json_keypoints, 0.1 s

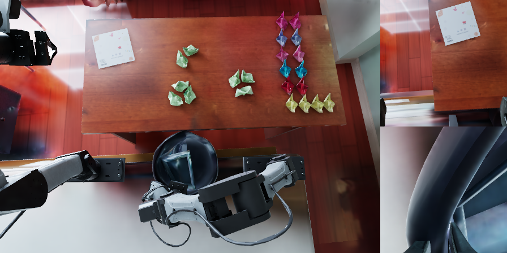R -88 27 -27, 9 -6 -99, 96 -26 10, 14. L 274 353 380, 47 0 -88, -1 -100 0, 98. Camera 2 3 867, 18 -3 -98, -1 -100 3
{"right": {"points": [-99.2, 33.7, 92.4, -104.4, 31.2, -28.7, -71.6, 22.4, -25.1]}, "left": {"points": [218.4, 353.9, 485.9, 273.7, 294.3, 379.7, 275.1, 412.5, 379.9]}}

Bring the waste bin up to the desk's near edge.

{"right": {"points": [-96.2, 35.5, 104.9, -92.2, 35.1, -15.5, -73.0, 29.9, -13.1]}}
